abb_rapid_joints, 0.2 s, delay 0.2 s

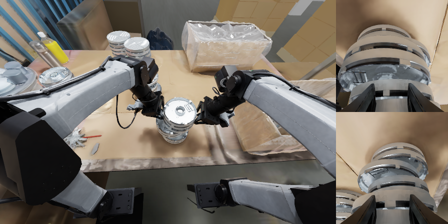R joints 2 86 69 -66 -24 107, 278 -150 137, 10 41 -91, -97 23 0, 38. L joints -25 106 91 -68 25 -106, 307 5 135, -8 -43 -90, 98 -19 0, 39. Camera 52 2 548, 54 -5 -84, -6 -100 3
T_ROB_R: MoveAbsJ [2.5,86.0,69.0,-65.9,-23.9,107.1], vmax, fine, tool0;
T_ROB_R: g_MoveTo 38.3;
T_ROB_L: MoveAbsJ [-25.4,106.4,91.1,-67.8,25.1,-105.8], vmax, fine, tool0;
T_ROB_L: g_MoveTo 38.6;

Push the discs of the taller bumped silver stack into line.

T_ROB_R: MoveAbsJ [1.2,86.0,69.6,-65.8,-26.6,108.5], vmax, fine, tool0;
T_ROB_R: g_MoveTo 31.8;
T_ROB_L: MoveAbsJ [-24.8,106.4,91.5,-67.8,28.0,-107.6], vmax, fine, tool0;
T_ROB_L: g_MoveTo 32.4;
